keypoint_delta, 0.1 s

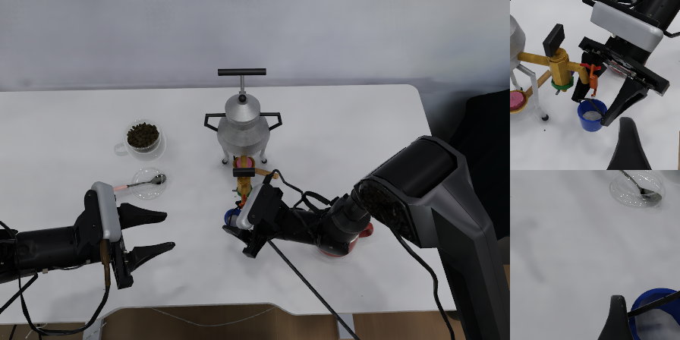R -33 737 305, -77 54 34, 39 0 92, 51. L -142 590 217, 85 42 31, 34 0 -94, 43. Camera 850, 1 87 49, 100 -1 0

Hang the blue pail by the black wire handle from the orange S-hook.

R502499500517501539485502464 L500500500502500496498500504
